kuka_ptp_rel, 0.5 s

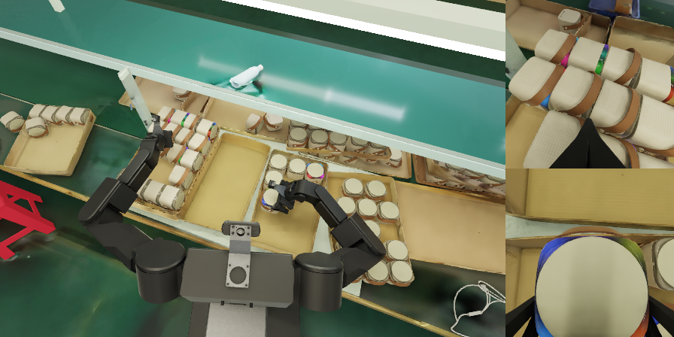R joints -31 37 43 -100 -55 38 68, 376 -111 159, 11 54 -84, 98 -21 -1, 83. L joints 51 -51 -52 81 71 22 -36, 612 377 263, 80 -5 -60, 1 -100 9, 0. Camera -130 -40 1279, 50 3 -86, 6 -100 0

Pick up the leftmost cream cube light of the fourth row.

R: PTP_REL {A1 -0.11, A2 0.02, A3 0.06, A4 0.23, A5 -0.21, A6 -0.06, A7 -0.01}
R: GRIP(42.8)
L: PTP_REL {A1 4.21, A2 7.06, A3 0.62, A4 -13.59, A5 -0.36, A6 5.55, A7 0.08}
